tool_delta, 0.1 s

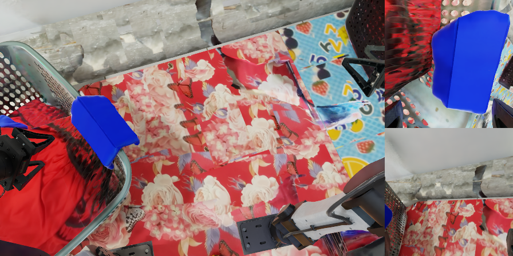R 334 521 314, -67 32 67, 74 42 53, 98. L -334 653 153, 43 77 46, 49 -63 60, 76. Camera 1009, 0 95 30, 100 0 0

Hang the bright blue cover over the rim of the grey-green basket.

R500500500500500500500 L483544447507503503513
